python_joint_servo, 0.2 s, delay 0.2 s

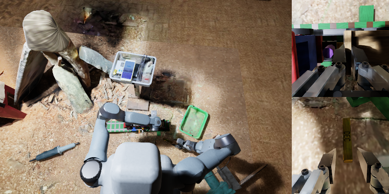R joints -10 36 -110 72 48 37 -4, 254 -258 30, 23 66 -71, 94 -33 -1, 33. L joints 171 87 -89 -80 -152 -8 -57, 405 -80 122, 24 0 -97, 3 -100 0, 8. Camera 25 -30 1568, 40 1 -92, 3 -100 0
right.servo_j([-0.169, 0.621, -1.915, 1.263, 0.837, 0.649, -0.063])
right.gripper.move(0.033)
left.servo_j([2.992, 1.525, -1.545, -1.400, -2.646, -0.145, -0.995])
left.gripper.move(0.008)

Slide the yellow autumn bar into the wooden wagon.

right.servo_j([-0.187, 0.610, -1.881, 1.260, 0.828, 0.639, -0.070])
right.gripper.move(0.034)
left.gripper.move(0.000)
